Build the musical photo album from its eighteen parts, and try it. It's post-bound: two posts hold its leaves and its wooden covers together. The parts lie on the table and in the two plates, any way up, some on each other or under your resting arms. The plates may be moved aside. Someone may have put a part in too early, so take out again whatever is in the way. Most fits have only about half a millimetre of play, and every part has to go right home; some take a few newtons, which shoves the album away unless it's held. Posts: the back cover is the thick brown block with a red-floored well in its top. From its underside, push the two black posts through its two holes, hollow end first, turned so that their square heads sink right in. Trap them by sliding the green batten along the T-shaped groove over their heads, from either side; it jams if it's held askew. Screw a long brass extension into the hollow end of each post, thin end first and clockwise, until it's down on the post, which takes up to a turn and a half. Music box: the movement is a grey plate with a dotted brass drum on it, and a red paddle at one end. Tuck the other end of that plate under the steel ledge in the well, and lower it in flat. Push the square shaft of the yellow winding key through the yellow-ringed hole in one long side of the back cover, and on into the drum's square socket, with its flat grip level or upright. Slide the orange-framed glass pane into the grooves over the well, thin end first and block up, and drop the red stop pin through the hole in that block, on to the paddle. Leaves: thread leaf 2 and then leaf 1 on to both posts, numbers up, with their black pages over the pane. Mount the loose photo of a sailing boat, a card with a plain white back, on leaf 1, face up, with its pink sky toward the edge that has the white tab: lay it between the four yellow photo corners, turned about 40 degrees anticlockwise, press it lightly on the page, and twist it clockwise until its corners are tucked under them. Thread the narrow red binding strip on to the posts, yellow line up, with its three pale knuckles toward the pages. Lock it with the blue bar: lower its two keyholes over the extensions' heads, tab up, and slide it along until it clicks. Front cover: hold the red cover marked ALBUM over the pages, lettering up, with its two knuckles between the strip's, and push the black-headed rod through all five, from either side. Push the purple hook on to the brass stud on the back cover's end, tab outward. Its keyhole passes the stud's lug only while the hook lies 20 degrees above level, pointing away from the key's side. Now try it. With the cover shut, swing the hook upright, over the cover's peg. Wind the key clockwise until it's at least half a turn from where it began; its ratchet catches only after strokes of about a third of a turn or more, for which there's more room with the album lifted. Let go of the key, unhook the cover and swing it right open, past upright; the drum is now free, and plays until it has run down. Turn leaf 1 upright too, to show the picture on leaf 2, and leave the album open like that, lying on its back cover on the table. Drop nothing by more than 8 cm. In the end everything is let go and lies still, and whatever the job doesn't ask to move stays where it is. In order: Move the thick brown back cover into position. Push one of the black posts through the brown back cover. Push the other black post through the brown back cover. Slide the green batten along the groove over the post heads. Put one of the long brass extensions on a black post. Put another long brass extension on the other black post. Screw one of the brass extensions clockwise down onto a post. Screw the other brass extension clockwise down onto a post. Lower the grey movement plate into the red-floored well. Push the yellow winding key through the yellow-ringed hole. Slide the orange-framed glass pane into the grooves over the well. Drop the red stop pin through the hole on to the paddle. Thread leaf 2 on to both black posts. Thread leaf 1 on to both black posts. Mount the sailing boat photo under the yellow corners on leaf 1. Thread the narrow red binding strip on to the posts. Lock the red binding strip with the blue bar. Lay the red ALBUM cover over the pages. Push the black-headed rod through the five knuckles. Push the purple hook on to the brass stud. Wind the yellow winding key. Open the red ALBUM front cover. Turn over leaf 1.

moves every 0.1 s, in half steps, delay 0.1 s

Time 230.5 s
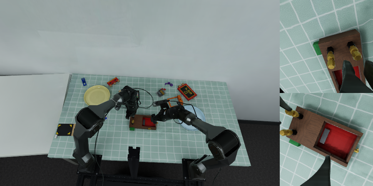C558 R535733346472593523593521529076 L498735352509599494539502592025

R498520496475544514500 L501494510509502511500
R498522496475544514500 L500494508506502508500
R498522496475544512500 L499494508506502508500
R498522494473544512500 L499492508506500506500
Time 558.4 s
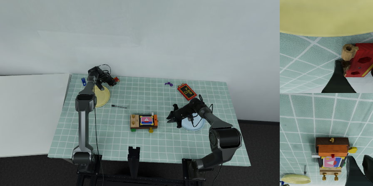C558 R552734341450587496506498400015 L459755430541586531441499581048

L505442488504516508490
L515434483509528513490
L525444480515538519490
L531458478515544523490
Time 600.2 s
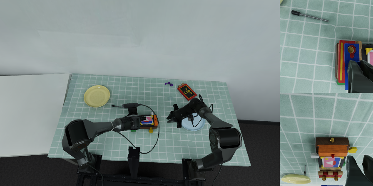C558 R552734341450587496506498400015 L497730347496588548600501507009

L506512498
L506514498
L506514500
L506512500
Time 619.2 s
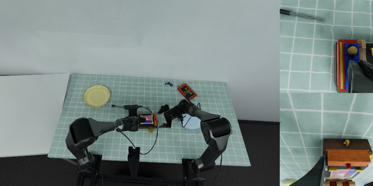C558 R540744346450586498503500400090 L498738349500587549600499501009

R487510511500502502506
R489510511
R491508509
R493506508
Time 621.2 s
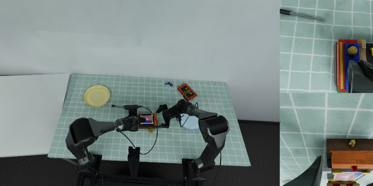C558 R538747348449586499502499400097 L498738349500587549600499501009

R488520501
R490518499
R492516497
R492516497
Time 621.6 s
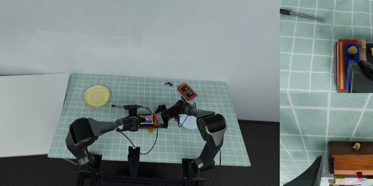C558 R536749349449586499502500400097 L498738349500587549600499501009

R494516496
R494514494
R496512494
R496510494
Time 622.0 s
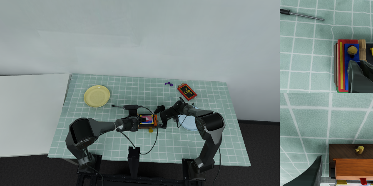C558 R535751349449586499502500400097 L498738349500587549600499501009

R498510492
R498508494
R500506494
R500506492
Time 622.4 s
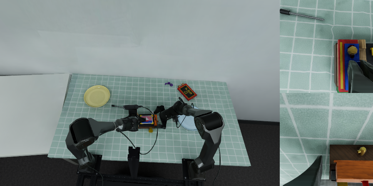C558 R534752349449586500501500400097 L498738349500587549600499501009

R502504494
R502504494
R501504492
R501504492
R501504492
R501504492
R501504492
R502504494
R502502496
hold
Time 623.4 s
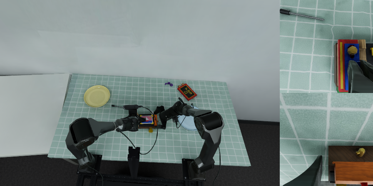C558 R534753348449586499502500400097 L498738349500587549600499501009

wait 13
R500500498500500500477
R500500498500500500477
R500500500500500500489
R500500500500500500489
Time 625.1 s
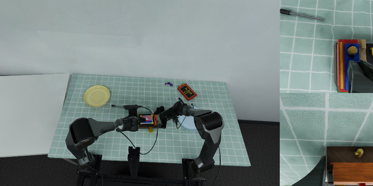C558 R534753348449586499502500400086 L498738349500587549600499501009

R500500500500500500489
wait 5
L498500500
hold
L498500500500498500492
L498500502
L496500502
L494500502
L496500504
L496500506500498500492
L496500506
L497500508
L497500508
L497500510
L497500512
L497500514
L497500514
L499500516
L499500516
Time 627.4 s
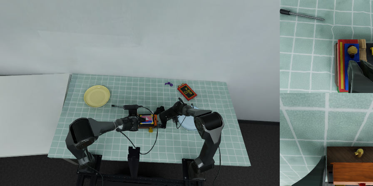C558 R534753348449586499502500400086 L498738349500587549600500501009

L497500516
L499500516
L499500516
L497500516
L497500516
L497500516
L499500516
L499500516
L499500516
L499500514
L499500514
L499500516
L497502516
L497502516
L497502518
L497504518
L497504518
L497504520500496498492
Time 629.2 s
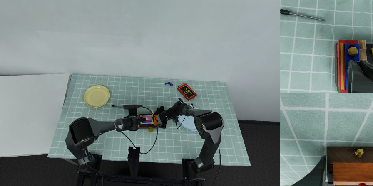C558 R534753348449586499502500400086 L498738349500587549600500501009

L497504520
L497504520
L497504520
L499504520
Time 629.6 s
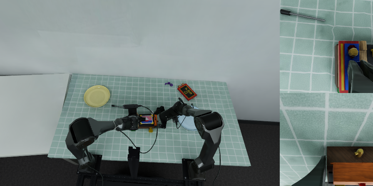C558 R534753348449586499502500400086 L498738349500587549600499501009

L499504520
L499504520
L499504520
L497504520
L497504520
L499504520
L499504520
L499504518
L499504518
L499504520
L499504520
L499504518
L499504518
L499504520
L499504522
L498504524
L498504524
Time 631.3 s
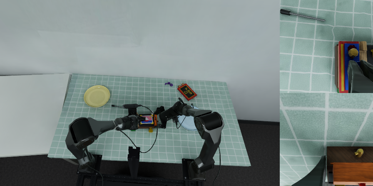C558 R534753348449586499501500400086 L498738350500588548600499502009

L498504526
L498504526
L498504526
L500504526
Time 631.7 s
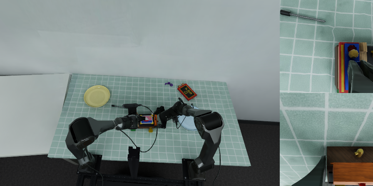C558 R534753348449586499501499400086 L497738350500588548600499502009

L499504524
L499504522
L499504520
L499504520
L499504520
L499504520
L499504520
L499504520
L499504520
L499504520
L499504520
L499504520
L499504520
L499504522
L499504522500500500492
L499504524
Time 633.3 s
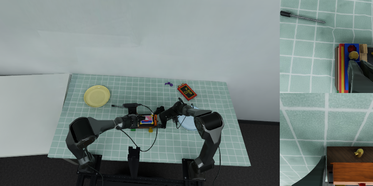C558 R534753348449586499501499400086 L497738351500588548600499502009

L500504526
L499504524
L499504524
L499504524
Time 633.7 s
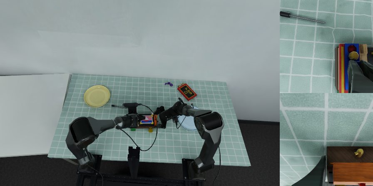C558 R534753348449586499501499400086 L497738351500588547600499501009

L499504524
L499504524
L499504524
L499504524
L499504524
L499504524
L499504522
L499504524
L499504524
L499504522
L499502520
L499502516
L499502514
L499502510
L499500508
L500500504500500502492
L500500500
L500498498
L498498496
L498498494
L498498494
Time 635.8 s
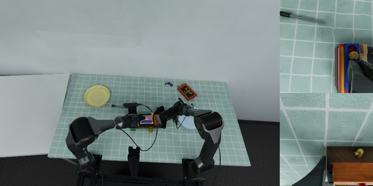C558 R534753348449586499501500400086 L497738351500588547600499501009

L498498496
hold
hold
hold
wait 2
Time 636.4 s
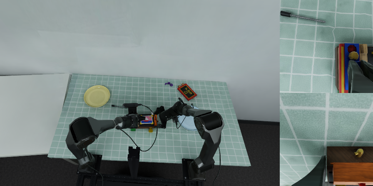C558 R534753348449586499502500400086 L497738351500588547600500501009

hold
hold
hold
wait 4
R502500500500502500514 L500500500500500500514
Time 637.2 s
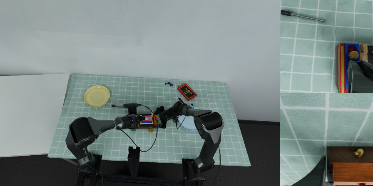C558 R534753348449586499502500400086 L497738350499588547600500502009

R500500500500502500514 L500500500500500500508
R500500500500500500510 L500498502500500500505
L508492507
L508492507
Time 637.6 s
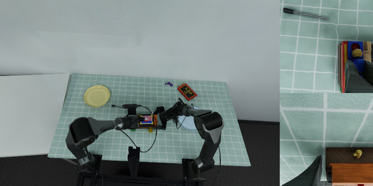C558 R534753348449586499502499400099 L496739349498589546600501502017

L508492507
L508492507
L508492507
L508492507
R512478503 L508472496
R524458502 L507452484
R537442514500506500500 L500444492498512506500
R546436527500512500500 L496444506497524514500
R547454551500520500500 L493460522495530518500
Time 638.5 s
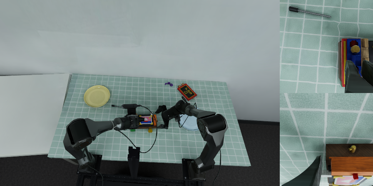C558 R538748348449586499501499400099 L495735347495590544600505501017

R546474567500526500500 L496472532495532514500
R545486577500530498500 L498480536495530512500
R547496577498532498500 L500486536495530512500
R551500575498534498500 L500490536495528512500
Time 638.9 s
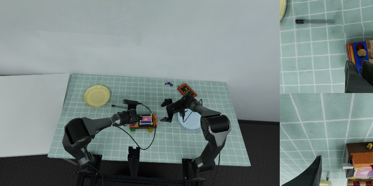C558 R545743359450586507488501401099 L491732350490591540597517485017

R555502575498534500500 L500494536495528510500
R539502554498524500500 L504492528498522506500
R544502555500524500500 L504492530498522504500
R550502559500526500500 L502492532496524506500
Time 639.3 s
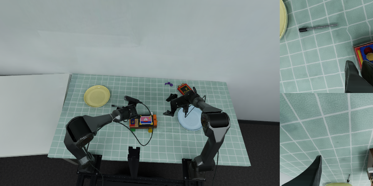C558 R552743370452587513472500404099 L489733353487593536593524471017

R560500568500532500500 L500494536495528508500
R547500553500526500500 L504494530496522504500
R549500551500526500500 L502494530496522504500
R558502555502528500500 L500494532496524504500
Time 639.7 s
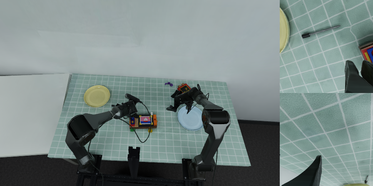C558 R559744378454587520460499409099 L486733356485594532587528459017

R570502564502532500500 L498494536494528506500
R555502551502524498500 L502494530498522502500
R557500549502526498500 L502494530496522502500
R565500550502528500500 L500496532496524502500
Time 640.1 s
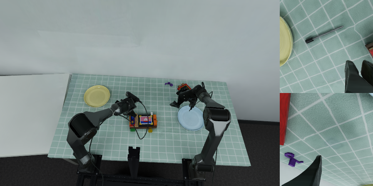C558 R568744386457587525448499415099 L484734359484595528580529447017

R578500557502532500500 L496496536494528504500
R563500544502526500500 L500496532498522502500
R563500542502526500500 L498496532498524502500
R569502544504528500500 L496496534496526500500
